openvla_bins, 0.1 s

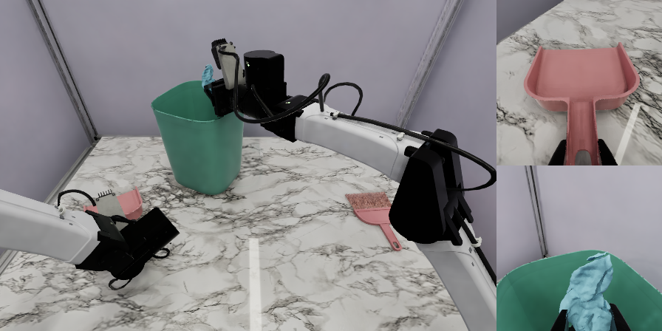R -86 -188 631, -67 -39 63, 74 -43 52, 28. L -303 156 625, -48 -8 87, 84 -32 43, 21. Camera 568, 1 -77 -64

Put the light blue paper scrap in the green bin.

128 128 128 128 128 128 0 128 128 128 128 128 128 0
